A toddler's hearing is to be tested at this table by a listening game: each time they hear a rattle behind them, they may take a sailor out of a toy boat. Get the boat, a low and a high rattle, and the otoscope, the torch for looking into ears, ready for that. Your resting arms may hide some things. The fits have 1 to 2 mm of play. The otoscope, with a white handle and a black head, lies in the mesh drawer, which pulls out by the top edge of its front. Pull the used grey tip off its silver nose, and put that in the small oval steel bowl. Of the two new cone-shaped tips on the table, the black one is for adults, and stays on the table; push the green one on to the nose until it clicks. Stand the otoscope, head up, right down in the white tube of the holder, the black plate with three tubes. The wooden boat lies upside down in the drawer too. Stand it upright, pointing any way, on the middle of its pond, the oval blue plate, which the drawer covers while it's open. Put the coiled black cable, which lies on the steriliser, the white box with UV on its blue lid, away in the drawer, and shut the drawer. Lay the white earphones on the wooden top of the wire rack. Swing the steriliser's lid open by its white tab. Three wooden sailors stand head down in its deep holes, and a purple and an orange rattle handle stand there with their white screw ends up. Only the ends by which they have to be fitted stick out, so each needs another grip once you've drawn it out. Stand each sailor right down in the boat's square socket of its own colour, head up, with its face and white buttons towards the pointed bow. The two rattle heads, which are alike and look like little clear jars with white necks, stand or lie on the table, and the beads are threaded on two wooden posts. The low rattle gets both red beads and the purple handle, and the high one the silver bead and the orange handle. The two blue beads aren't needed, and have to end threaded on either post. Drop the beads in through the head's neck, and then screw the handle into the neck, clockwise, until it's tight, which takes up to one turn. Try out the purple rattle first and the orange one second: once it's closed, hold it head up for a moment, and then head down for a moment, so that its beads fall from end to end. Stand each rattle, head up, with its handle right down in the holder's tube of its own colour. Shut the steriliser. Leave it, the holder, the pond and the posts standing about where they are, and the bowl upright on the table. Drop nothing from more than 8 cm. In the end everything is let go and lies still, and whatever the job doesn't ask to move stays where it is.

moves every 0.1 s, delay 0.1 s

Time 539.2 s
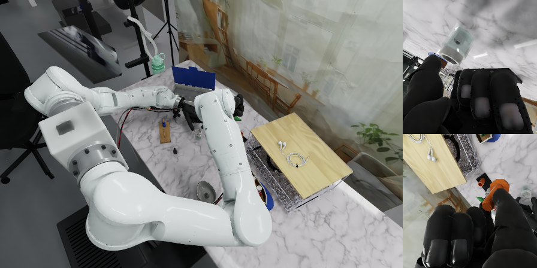C553 R524658388489599503443496418014e524637287 L493723429517560422596508527037e390665419

R504494495495486487491
R504493495496485488491 Le500494507
R503494495496485489491 Le500493508
R503495495497485489491
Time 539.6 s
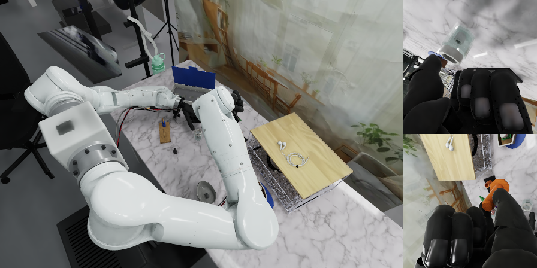C553 R526655386507600496462499408014e526632284 L493723429517560422596508527037e390664420

R502496494498484490491
R502497494498484490491
R503496494498484490491
R502497494498484491491
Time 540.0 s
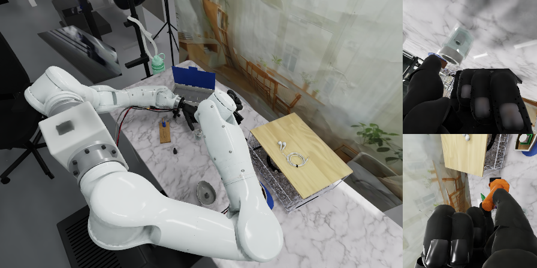C553 R526654385523597497486501401014e526630277 L493723429517560422596508527037e389663420

R503497493499484491491
R502497493499484491491 Le501494506
R502497493498484491491 Le501494506
R502498494498484491491 L499502501
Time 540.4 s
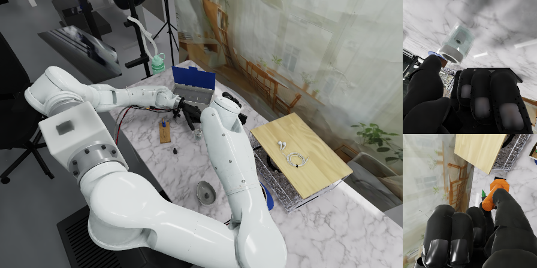C553 R527653382536593504510500401014e525627270 L493723429517560422596508527037e389662421

R503497494498484491491
R502498493498484491491
R502497493499484491491
R502497493498484491491
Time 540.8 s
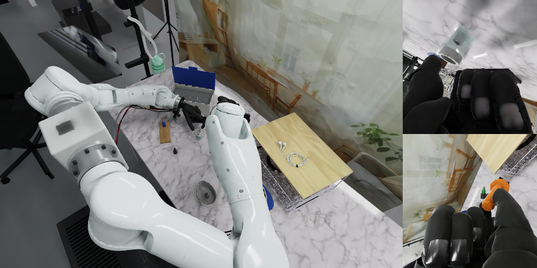C553 R528651380547588513534495406014e524624264 L493723429517560422596508527037e389662422

R503498493498484491491
R503497494498484491491e498482487 Le500494506
R504498493498485491491e498481488 Le500494506
R504497494498484491491 L498501501
